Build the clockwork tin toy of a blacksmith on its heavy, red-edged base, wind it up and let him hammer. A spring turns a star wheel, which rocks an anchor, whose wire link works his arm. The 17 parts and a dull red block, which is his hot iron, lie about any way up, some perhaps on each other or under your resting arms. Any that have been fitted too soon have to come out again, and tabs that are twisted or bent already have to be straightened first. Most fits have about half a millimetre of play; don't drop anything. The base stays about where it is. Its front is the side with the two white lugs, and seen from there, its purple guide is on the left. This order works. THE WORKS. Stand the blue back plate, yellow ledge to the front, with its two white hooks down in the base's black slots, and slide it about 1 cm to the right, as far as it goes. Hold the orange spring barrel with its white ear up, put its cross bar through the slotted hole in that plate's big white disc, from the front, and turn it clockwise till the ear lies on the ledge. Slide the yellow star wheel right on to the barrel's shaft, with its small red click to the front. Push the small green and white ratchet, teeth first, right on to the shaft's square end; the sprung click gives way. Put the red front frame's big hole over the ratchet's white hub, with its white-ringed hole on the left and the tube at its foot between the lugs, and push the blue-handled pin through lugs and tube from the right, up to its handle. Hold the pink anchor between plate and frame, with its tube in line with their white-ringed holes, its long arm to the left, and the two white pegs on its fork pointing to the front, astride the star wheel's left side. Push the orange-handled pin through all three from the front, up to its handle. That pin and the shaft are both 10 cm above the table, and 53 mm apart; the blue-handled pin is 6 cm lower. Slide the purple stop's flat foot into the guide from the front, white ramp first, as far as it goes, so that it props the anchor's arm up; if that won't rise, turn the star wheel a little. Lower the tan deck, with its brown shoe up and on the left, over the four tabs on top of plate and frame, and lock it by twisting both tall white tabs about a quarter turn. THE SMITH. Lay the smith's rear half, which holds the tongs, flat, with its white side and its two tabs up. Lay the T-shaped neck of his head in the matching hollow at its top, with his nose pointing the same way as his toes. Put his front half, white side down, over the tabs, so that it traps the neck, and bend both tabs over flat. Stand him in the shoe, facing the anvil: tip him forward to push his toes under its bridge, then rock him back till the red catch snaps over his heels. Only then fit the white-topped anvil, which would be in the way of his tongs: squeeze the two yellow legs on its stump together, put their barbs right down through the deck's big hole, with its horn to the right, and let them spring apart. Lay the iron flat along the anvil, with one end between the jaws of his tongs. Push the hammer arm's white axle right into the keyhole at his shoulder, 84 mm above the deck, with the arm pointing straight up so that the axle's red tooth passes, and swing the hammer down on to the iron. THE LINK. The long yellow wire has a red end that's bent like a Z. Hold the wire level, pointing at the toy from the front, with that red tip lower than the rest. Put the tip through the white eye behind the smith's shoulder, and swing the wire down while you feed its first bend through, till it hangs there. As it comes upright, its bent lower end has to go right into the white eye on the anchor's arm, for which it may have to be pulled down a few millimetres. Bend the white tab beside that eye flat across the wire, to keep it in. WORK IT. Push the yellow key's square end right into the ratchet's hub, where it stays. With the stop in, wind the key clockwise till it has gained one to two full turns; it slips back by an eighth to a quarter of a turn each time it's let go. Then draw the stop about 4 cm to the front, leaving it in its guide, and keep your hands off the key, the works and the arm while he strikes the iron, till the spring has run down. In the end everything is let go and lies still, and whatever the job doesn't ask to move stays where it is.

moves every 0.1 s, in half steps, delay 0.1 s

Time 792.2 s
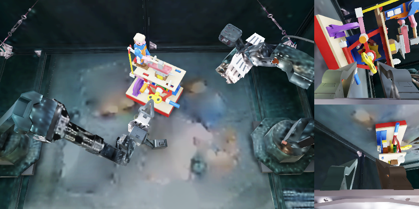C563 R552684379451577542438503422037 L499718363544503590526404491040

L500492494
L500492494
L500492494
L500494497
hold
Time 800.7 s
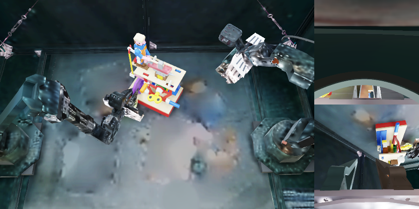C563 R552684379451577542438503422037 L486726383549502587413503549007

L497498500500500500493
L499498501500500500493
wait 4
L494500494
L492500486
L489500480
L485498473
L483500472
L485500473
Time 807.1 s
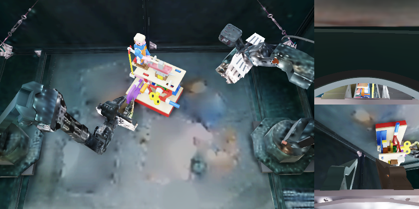C563 R552684379451577542438503422037 L480726374549503587413503549021

hold
hold
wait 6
R483508474501490501500 L489502480
R466512449500478503500 L479502456
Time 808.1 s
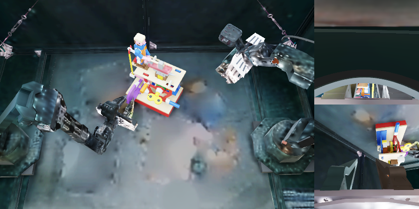C563 R552684379451576542438503422037 L480726374549503587413503549021

R461516437500474500500 L475502449
R461518432500472500500 L498496452490508499500
R462520428500470500500 L517494461482514498500
R468520433500472500500 L523496472482516498500
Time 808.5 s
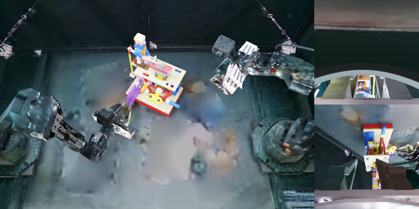C563 R546686369444576534450503413037 L479726366552505585414505551021

R482514459499484499500 L536494468476522498500
R493508482499492499500 L548490466473526498500
R500506494 L555484459470532498500
R501506496 L554480458470534498500
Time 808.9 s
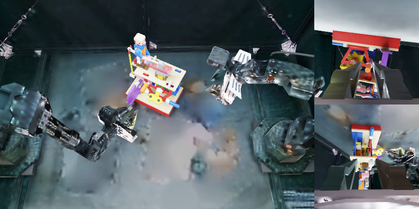C563 R542687363441576529459502409037 L486724360563516576422516561021

R501506499 L550474454470534501500
R501506499 L544470454473534501500
R501506499 L537464449476536504500
R501506499 L532464447477538505500
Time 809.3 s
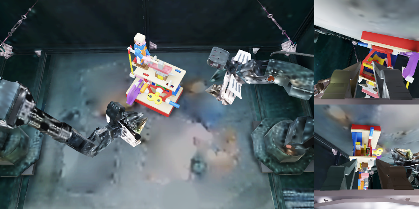C563 R542688362441576528459502409037 L494719350578528557437528572021

L524458445479540507500
L519456442483540508500
L508454442487540510500
L500452441489542511500
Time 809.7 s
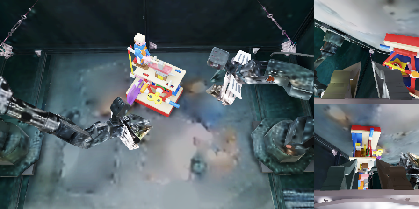C563 R542688362441576528459502409037 L499710339588536532455537581021

L486452443493542516500
L475452446497542517500
L462454453501540518500
L451458459506538520500
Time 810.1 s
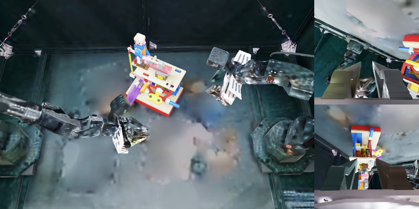C563 R542688362441576528459502409037 L496700328590544506475539589021

L466474480506524514500
L459482487508522517500
L445480490513524521500
L453484495511520517500
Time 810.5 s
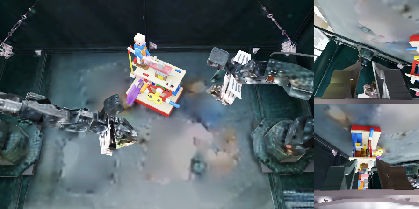C563 R542688362441576528459502409037 L488694322585552492488534593021

L448488504513516518500
L438492508517516523500
L442490512515514521500
L438494519518510521500
